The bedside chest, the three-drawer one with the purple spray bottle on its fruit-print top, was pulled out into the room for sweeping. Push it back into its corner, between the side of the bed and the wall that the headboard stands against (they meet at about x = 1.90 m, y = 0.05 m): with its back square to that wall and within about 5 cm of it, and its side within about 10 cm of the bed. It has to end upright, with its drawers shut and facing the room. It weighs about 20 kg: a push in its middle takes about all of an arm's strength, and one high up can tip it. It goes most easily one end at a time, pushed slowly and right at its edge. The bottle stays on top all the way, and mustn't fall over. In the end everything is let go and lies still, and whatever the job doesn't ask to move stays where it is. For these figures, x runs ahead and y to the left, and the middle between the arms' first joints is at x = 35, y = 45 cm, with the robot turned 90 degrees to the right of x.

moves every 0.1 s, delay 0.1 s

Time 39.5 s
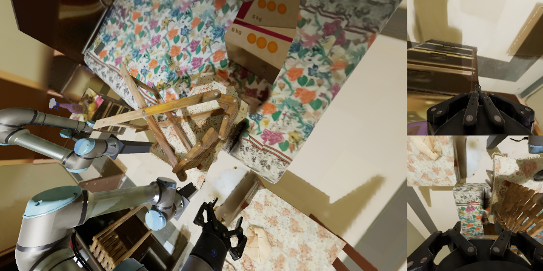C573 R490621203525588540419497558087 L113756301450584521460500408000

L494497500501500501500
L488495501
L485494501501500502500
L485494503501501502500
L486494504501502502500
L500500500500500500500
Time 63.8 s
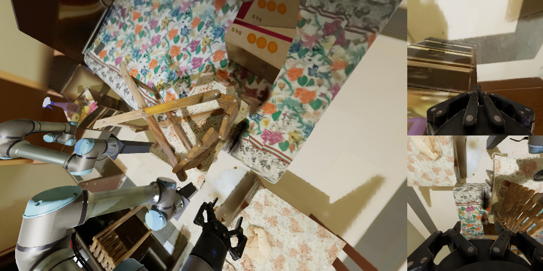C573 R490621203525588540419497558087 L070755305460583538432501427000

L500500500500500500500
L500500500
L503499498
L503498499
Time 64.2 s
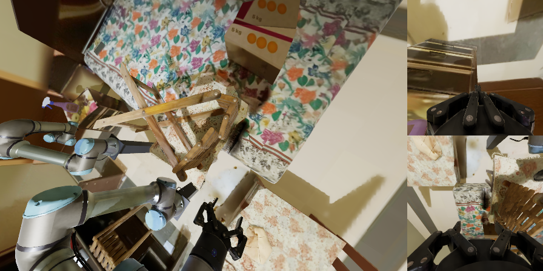C573 R490621203525588540419497558087 L070756305460584538432501427000

L503501499
hold
L495499503500501500500
L490498506500502501500
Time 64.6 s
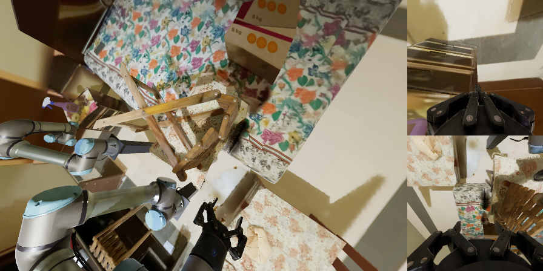C573 R490621203525588540419497558087 L071755305460583538432501427000

L489498507
L491499507500502500500
L489496510501503500500
L500500500500500500500
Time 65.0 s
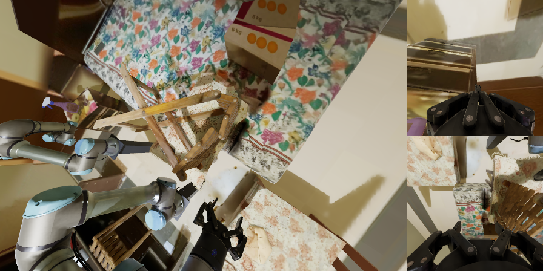C573 R490621203525588540419497558087 L068755306461584538431500428000

L500500500
L510502494
L509501496
L503500499
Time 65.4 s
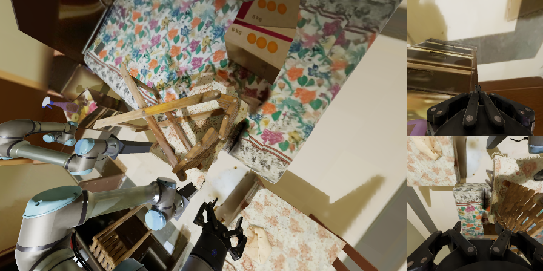C573 R490621203525588540419497558087 L069756305460584538431500428000

hold
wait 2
L495498503501501500500
L490497507501502501500
L489497507
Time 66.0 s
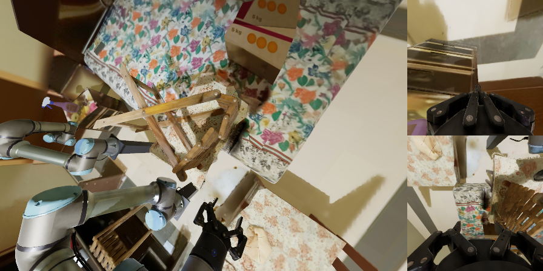C573 R490621203525588540419497558087 L069755306460583539430500428000

L491500507500502500500
L490499509501503500500
L500500500500500500500
L500500500
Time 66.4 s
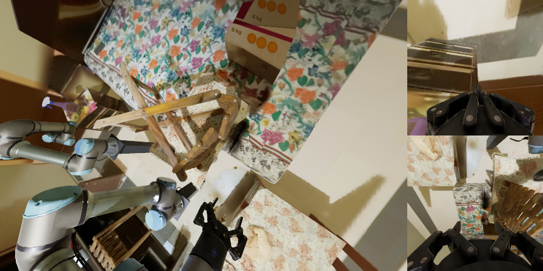C573 R490621203525588540419497558087 L067755307461583539429501430000

L510501494
L506500497
L503501499
hold
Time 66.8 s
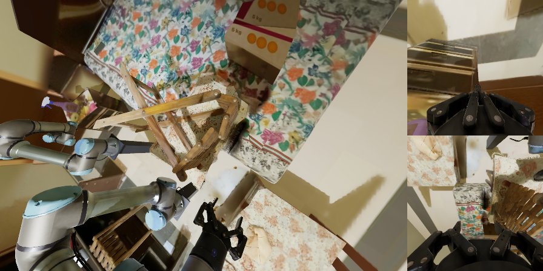C573 R490621203525588540419497558087 L068755306461583539430500429000

L495500503501501500500
L490500506
L488500506
L491503506500502500500
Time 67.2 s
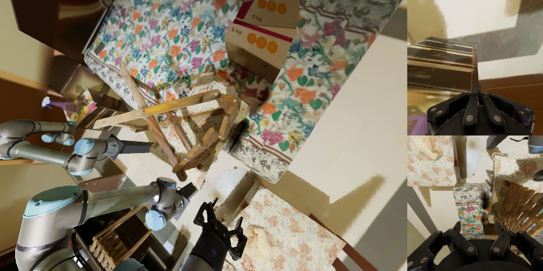C573 R490621203525588540419497558087 L066754307461583540429501429000

L490499508500503500500
L489497510500504501500
L500500500500500500500
L500500500
